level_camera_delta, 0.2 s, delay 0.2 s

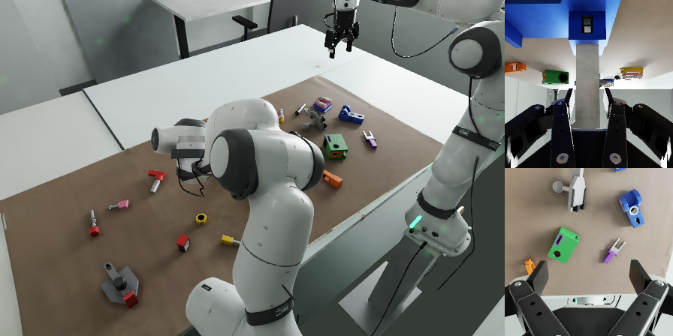R 333 519 1130, 9 99 -7, 82 -3 57, 87. L -44 747 874, 70 50 51, -59 0 81, 42. Camera 868, 0 70 71, 100 0 0

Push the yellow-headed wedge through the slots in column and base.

L493489492500500499499
